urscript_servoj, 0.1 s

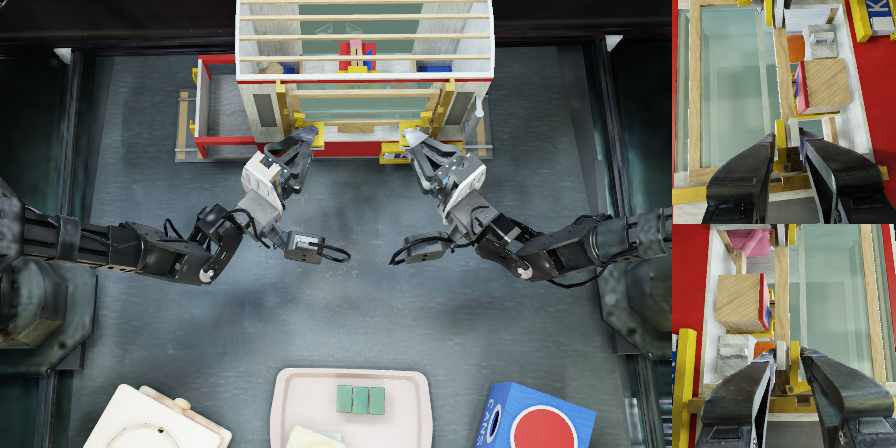R joints -4 5 53 -129 66 67, 183 -87 179, 75 66 -5, 5 3 100, 16. L joints 4 11 44 -52 -64 116, 189 44 179, 74 -67 -7, -6 4 -100, 16. Camera -147 20 976, 26 -1 -96, -2 -100 0
servoj([-0.0766, 0.0911, 0.9307, -2.2591, 1.1522, 1.1774]) # right
rq_move(186) # right
servoj([0.0691, 0.1880, 0.7708, -0.9024, -1.1179, 2.0311]) # left
rq_move(186) # left

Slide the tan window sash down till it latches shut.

servoj([-0.0750, 0.2002, 0.9476, -2.2873, 1.2235, 1.2649]) # right
rq_move(255) # right
servoj([0.0697, 0.2891, 0.7868, -0.8636, -1.1893, 1.9402]) # left
rq_move(255) # left
